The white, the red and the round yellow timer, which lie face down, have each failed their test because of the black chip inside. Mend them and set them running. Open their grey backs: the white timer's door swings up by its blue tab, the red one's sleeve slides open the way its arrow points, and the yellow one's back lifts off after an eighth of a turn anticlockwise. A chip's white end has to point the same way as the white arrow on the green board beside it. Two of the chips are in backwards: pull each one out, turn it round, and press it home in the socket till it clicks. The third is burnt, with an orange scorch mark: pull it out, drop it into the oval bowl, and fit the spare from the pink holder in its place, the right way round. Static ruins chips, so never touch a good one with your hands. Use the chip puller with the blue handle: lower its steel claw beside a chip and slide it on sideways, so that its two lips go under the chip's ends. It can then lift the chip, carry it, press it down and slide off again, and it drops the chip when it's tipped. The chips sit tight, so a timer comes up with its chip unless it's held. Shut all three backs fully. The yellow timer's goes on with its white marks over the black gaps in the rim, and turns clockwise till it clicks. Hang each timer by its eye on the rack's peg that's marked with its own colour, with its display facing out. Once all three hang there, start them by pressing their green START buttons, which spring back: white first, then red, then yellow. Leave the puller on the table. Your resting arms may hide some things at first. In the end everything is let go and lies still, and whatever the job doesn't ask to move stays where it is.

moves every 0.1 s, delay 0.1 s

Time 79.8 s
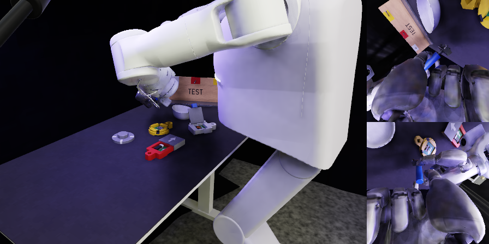C524 R469582536508595472561473426035e561497537 L472593533531561573405520524017e472531415

hold
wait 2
R500496501
R499492502
R498483505 Le498490505
R497476507 Le497488506
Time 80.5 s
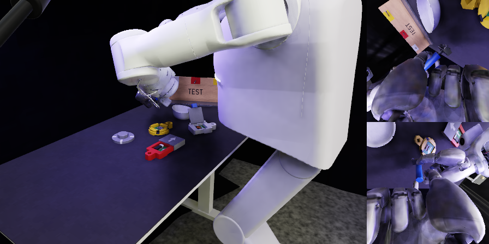C524 R469580536508596472561473426035e561495537 L472593532531561573405521524017e472531415

R495471504505493506500e504474496 L506496496501506501490
R493469499510485511500e509469497 L513497490501512502490
R494465494515478515500 L524493480503523505490
R495463489517473518500 L536488473504532506490
R501462484516470517500 L539487468504536506490
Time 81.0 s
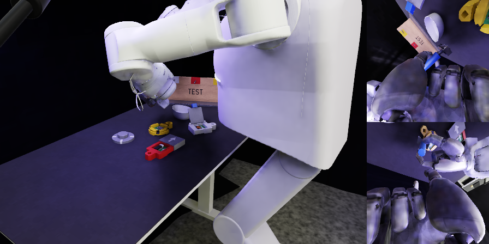C524 R466563535495599489582498443035e566483537 L481590527547561564414514549017e469526411

R507462481515468515500 L541486467505538506490
R516468477513466512500 L541486467505538507490
R523476473513465509500 L542486468505537507490e496476501
R533486471512464506500 L538487471504534505490
R540493469511463504500 L534488474503530504490
